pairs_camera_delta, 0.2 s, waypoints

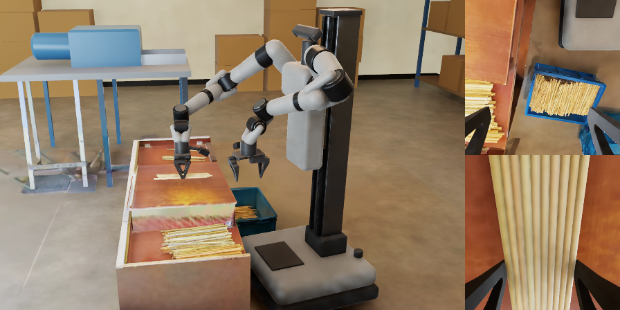R -200 77 2008, 2 97 23, 8 23 -97, 59. L 57 77 1776, 1 93 36, 94 -13 31, 89. Camera 857, 0 -94 -34

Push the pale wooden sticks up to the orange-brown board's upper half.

R: position x=+7 y=+1 z=-27 rotation rx=-0.5 ry=-1.3 rz=-0.4 grip=-5 | L: position x=-2 y=-2 z=-1 rotation rx=-0.3 ry=-0.4 rz=+1.0 grip=-1
